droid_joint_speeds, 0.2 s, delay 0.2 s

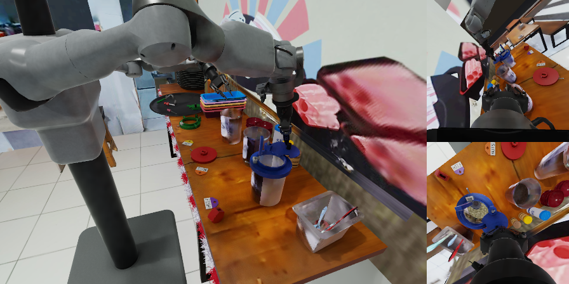R joints 47 63 -100 56 7 29 -58, 707 -234 178, 26 -1 -97, 51 85 13, 0. L joints 2 -42 19 -76 -15 -15 61, 620 131 241, 29 -82 -50, -78 10 -62, 27. Camera 266 -771 590, 25 81 -53, 96 -29 -1

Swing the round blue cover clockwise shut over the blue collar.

[0.12, -0.25, -0.06, 0.27, -0.10, -0.01, 0.04, 1.00, 0.00, 0.00, 0.00, 0.00, 0.00, 0.00, 0.00, 0.70]
